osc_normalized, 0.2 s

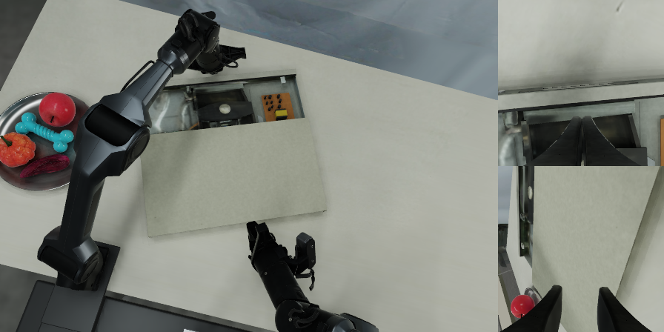R 158 -51 123, 66 49 -58, -46 -34 -82, 24. L 513 151 115, 27 -7 -96, 40 -90 18, 0. Camera -1 6 953, 34 -1 -94, 28 -96 11

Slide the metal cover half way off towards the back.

[-0.003, -0.003, -0.003, -0.003, -0.007, -0.007, 0.49, -0.001, 0.003, 0.000, 0.000, 0.000, 0.000, 1.00]
